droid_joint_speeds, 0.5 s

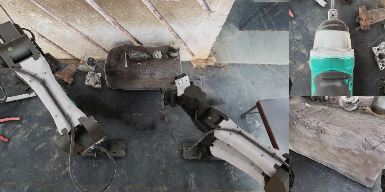R joints 41 40 20 -3 13 6, 243 -72 172, 83 41 -39, 44 -90 0, 93. L joints 41 73 96 -86 -6 -13, 181 411 314, 27 38 -89, 81 -58 1, 93. Camera -164 30 842, 47 2 -88, 3 -100 -1

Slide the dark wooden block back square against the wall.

[0.00, 0.00, 0.00, 0.00, 0.00, 0.00, 0.00, -0.04, -0.08, 0.03, 0.04, -0.05, 0.01, 0.00]
